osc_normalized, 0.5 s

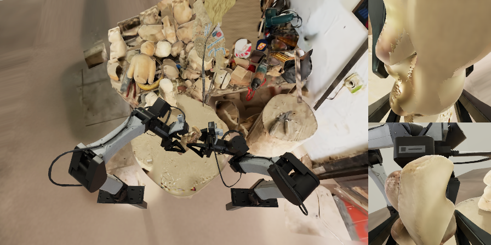R 193 -6 236, 15 98 14, 93 -9 -36, 63. L 183 24 206, -30 -76 -58, -93 10 35, 62. Camera -123 21 995, 46 0 -89, 2 -100 1

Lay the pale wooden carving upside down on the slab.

[-0.002, 0.000, 0.006, 0.000, 0.000, 0.000, -0.99, 0.005, -0.002, 0.001, -0.004, -0.012, 0.000, -0.06]
